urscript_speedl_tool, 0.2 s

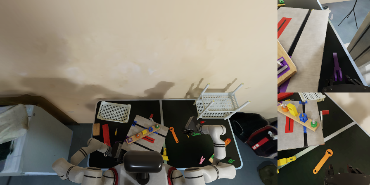R 353 1175 357, -32 90 30, 53 -9 84, 43. L -123 1295 163, 50 85 -15, -27 -1 -96, 35. Camera 1329, 0 87 50, 100 0 0

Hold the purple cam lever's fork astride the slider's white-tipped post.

speedl(in_tool([0.000, 0.000, 0.000, 0.00, 0.00, 0.00]), a=5) # right
rq_move(78) # right
speedl(in_tool([0.004, 0.000, 0.023, 0.00, 0.00, 0.00]), a=5) # left
rq_move(111) # left
